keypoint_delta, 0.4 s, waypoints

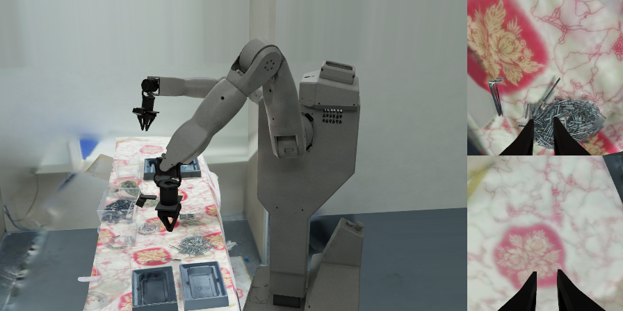R -433 739 2411, -15 97 -16, -93 -9 36, 18. L -204 783 1479, -1 100 4, 13 -3 99, 17. Base. Head 22 56. Camera 866, 0 34 94, 100 0 0

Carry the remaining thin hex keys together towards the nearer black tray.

R500500500496499502504500498 L501542443502499504506499495 B500500500 E500501
